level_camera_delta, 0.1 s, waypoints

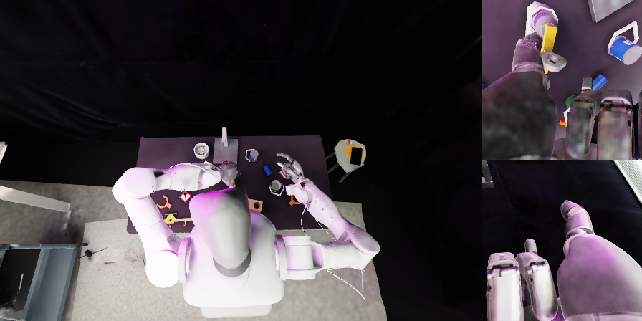R 207 1014 397, -89 -34 29, -7 -54 -84, 62, tips -49 -63 196, -46 -139 201, -24 -81 96, -2 -80 90, 17 -88 80. L -47 1132 375, -5 90 42, 94 -11 34, 78, tips -52 55 188, -54 151 194, -24 86 93, -4 87 86, 15 92 76. Camera 1267, 1 93 36, 100 -2 0

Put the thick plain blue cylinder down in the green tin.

R498530505513484466516t498505500i497492499 L500500500500500500502t500501500i500500500r500500500
